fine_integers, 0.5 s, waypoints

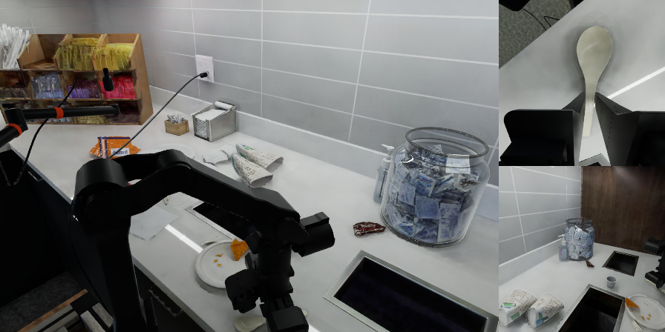R 244 -94 20, 0 -1 -100, 49 87 -1, 9. Camera -63 -350 567, 61 63 -48, 71 -70 -1
24352,-9446,2011,-8029,-30369,89,896

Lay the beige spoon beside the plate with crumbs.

24210,-9305,5011,-8194,-30258,198,432
